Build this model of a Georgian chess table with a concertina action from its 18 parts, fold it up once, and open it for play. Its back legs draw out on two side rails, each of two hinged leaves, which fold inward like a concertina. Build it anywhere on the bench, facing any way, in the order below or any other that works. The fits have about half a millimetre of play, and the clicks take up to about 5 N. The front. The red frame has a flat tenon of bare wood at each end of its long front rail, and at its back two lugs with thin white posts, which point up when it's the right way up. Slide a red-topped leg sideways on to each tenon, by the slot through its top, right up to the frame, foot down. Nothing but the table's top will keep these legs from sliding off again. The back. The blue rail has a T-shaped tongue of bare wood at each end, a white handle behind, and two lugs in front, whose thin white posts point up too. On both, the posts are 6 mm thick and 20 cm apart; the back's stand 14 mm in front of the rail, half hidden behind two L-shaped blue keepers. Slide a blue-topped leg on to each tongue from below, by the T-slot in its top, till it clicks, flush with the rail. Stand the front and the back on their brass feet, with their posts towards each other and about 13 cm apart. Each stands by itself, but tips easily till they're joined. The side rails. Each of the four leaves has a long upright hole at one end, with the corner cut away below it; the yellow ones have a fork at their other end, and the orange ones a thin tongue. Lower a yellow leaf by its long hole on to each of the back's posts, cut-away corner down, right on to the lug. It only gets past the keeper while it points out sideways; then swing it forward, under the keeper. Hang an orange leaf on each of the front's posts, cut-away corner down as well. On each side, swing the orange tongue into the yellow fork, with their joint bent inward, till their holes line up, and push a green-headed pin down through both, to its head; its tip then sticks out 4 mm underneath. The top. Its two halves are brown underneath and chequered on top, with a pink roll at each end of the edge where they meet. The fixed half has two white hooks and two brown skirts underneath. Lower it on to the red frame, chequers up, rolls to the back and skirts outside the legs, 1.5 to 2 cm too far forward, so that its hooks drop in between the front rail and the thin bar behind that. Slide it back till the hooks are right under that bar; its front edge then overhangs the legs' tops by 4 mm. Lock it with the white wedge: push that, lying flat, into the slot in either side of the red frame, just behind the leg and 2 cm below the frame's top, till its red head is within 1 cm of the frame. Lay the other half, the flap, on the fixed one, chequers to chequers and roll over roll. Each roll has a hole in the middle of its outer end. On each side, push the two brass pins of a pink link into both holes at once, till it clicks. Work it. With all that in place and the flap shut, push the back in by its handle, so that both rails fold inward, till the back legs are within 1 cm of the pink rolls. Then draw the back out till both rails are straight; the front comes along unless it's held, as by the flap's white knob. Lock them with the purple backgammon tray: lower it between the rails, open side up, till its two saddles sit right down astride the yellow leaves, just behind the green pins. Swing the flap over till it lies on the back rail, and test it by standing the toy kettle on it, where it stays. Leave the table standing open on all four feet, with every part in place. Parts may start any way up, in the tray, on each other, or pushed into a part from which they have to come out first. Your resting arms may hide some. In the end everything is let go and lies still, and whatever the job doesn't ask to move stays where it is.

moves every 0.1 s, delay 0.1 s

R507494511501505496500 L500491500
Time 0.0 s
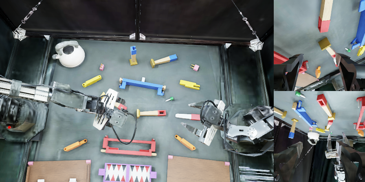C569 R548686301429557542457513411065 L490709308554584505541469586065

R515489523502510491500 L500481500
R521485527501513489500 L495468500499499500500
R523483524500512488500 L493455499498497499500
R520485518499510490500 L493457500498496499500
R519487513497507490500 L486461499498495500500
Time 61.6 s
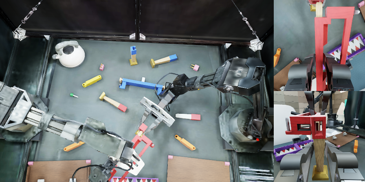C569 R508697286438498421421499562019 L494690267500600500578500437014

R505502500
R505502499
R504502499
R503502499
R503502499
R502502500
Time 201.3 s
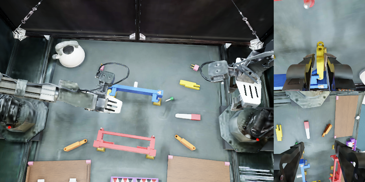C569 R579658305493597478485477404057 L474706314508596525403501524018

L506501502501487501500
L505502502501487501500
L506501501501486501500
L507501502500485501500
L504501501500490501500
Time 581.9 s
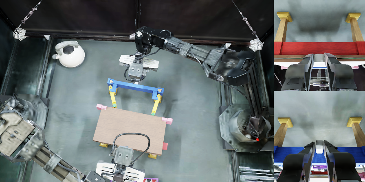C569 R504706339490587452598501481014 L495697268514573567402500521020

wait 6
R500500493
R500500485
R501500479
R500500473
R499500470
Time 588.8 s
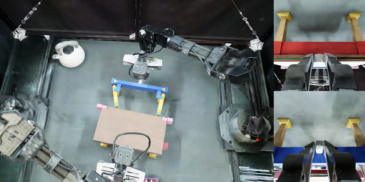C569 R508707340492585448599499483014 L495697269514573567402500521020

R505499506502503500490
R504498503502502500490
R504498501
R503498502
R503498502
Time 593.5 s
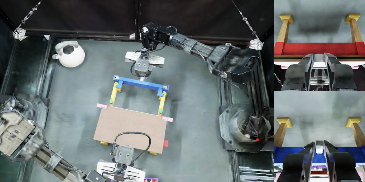C569 R510707343490586450598499480014 L495697269514573567402500521020

R498499491
R499499492
R498499492
R499499494 L500500502
R498499495 L500500502
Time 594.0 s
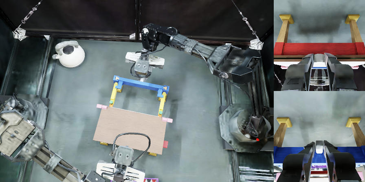C569 R510706342490586450598499479014 L495697269514573567402500521020

R499499495 L501500502
R499499496 L500500502
R499500496 L500500502
R498500497 L501500502
R499499497 L501500502
R499499497 L501500502
R499500497 L500501502
R499500498 L501500502
R499500498 L501500502
R499500498
R499500498
R499500498
hold
L500500502
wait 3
R500500500 L500500500
R501500501 L500500499
R501500501500500500520 L500500499500500500523
R501501501500500500521 L500500499500500500523
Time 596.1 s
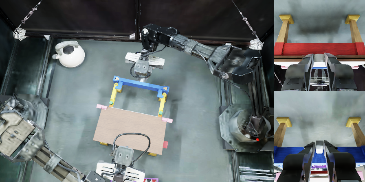C569 R510706342491586450598499479015 L495697268514573567402500521021

R500500502500501500517 L500500499500500500519
R503501508
R504501511
R503501510
R503501509
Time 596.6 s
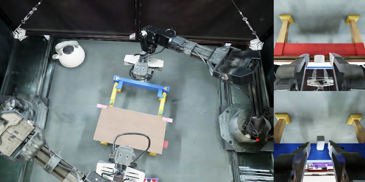C569 R509706340491586450598499481033 L495697268514573567402500521041

R503492512 L499494494
R503484514 L498488488
R500465515502500502500 L496473486498501499500
R498451514503499504500 L494463485496502498500
R493440498506499508489 L490449491492503496500
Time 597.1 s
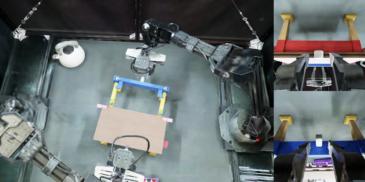C569 R511700344490586450598499479033 L494693266514573567402500520041

R489437483508499511489 L488437496489504493500
R486437469509498513493 L484434501488505492500
R485440459508497514500 L479437504489506493500
R486461455505496510500 L473454507491507499500
R487481456502497506500 L469469507494508503500
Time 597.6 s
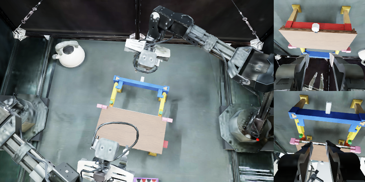C569 R507674336477589460597517482023 L488669265523581555404511525041

R487494457500497503500 L468479507495509506500
R490498468500498502500 L476487505497507505500
R490503468499498501500 L476492505497507506500
R490506465498498501500 L473495506497508508500
R488508457498497500500 L468495506497509509500
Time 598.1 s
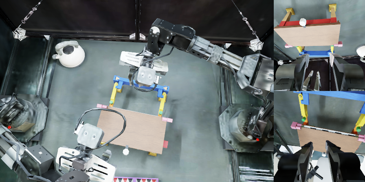C569 R502670321473588461596523485023 L477661269522585547406506534041

R490507465 L475496505498507506500
R492507465498498500500 L475498505497507507500
R493507463498498500500 L472499505497509508500
R493508456498498500500 L468499507497510509500
R495507464498498500500 L475500505498508506500
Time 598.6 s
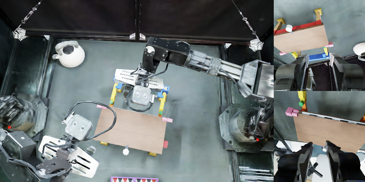C569 R499672306474587458596523487023 L465659272518589541411497545041

R496507464498498500500 L478501504498507506500
R497507463498498500500 L478503504498507506500
R498508455498497500500 L475503505497508507500
R498507462498497500500 L481503504498506505500
R500507463498498500500 L489503501499504503500
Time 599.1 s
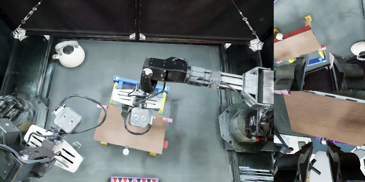C569 R497674291475586455597523490023 L455658275515592536416492553041

R502507463498499499500 L496504499
R503508456497498500500 L499504499
R503508464498498499500 L499503498
R503508464498498499500 L499504498
R505509462498498499500 L499504499
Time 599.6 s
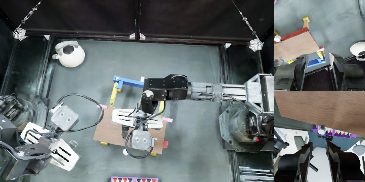C569 R498677276476585452597523491023 L454658276514592536417491555041

R507511456498497499500 L500502499
R506509465498498499500
R504517469498498497500
R502526472499499495500
R502534469499499493500
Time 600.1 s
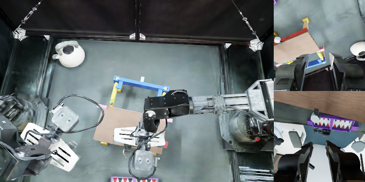C569 R500680263478584450597521493023 L453659275514592536417491556041

R502530475499499494500
R503534479500499493500
R503538480500499492500
R503544479501499491500
R503536481500499492500
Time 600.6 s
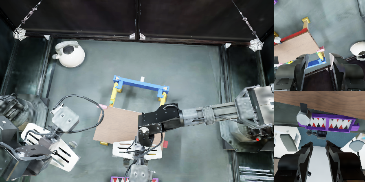C569 R500692254486585449599513494023 L453659275513592536417491556041

R503532483500499494500
R503528485500499495500
R504526486501499495500
R504524487501499495500
R503521489501499496500
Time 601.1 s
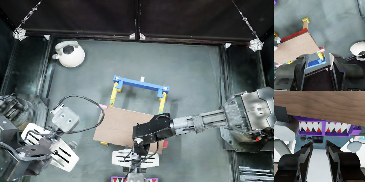C569 R501702249492586449600506494023 L453659275513592536417490556041

R502517491
R503515492
R503515492500499498500
R504516491500499497500
R503516491500499497500
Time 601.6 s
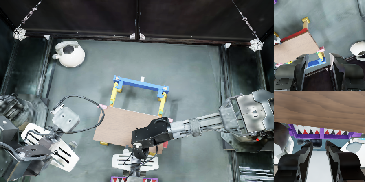C569 R502707247494586450600504495023 L453659275513592536417490556041

R503514493
R502510494
R502508495
R502507495
R502507495
R502507495
